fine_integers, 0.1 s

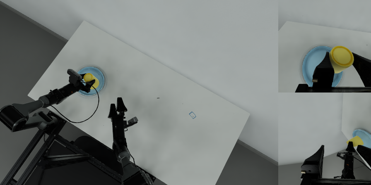R 267 11 220, 79 61 -6, -30 29 -91, 99. L 320 240 115, 81 -18 -55, -10 -98 18, 60. Camera 129 -204 1347, 21 13 -97, 52 -86 0
26695,1082,21997,-12930,10201,-3682,9882,31982,23966,11462,25973,-26,13650,5960

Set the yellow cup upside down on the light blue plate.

26310,898,21559,-13168,10296,-3576,9954,31484,25617,10056,26789,-589,14064,4838
